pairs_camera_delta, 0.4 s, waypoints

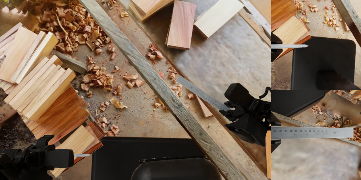R 308 65 972, -35 -5 94, 57 -81 17, 24. L -237 216 929, 34 17 92, 2 98 -19, 8. Camera 991, 0 -19 -98

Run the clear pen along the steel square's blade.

R: position x=-1 y=-5 z=-18 rotation rx=+2.7 ry=-3.2 rz=+0.6 grip=-24 | L: rotation rx=+0.0 ry=-0.1 rz=+0.0 grip=-8
